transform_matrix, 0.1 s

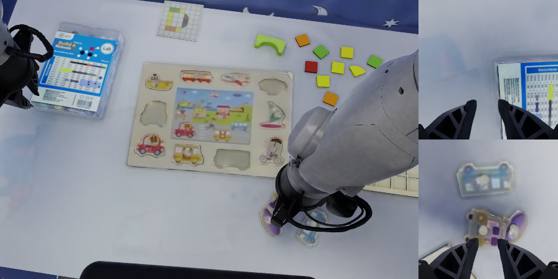R 243 -127 50, -5 5 -100, -85 53 7, 24. L 379 333 104, 0 0 -100, 98 -18 0, 24. Camera 81 -4 794, 33 2 -94, 7 -100 0
right matrix: -0.529 -0.847 -0.052 0.243 -0.848 0.527 0.054 -0.127 -0.019 0.072 -0.997 0.050; gripper: 0.024
left matrix: 0.184 0.983 0.004 0.379 0.983 -0.184 -0.001 0.333 0.000 0.004 -1.000 0.104; gripper: 0.024

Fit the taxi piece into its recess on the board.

right matrix: -0.528 -0.847 -0.053 0.243 -0.849 0.526 0.054 -0.129 -0.018 0.073 -0.997 0.045
left matrix: 0.183 0.983 0.003 0.379 0.983 -0.183 -0.001 0.334 -0.001 0.004 -1.000 0.104
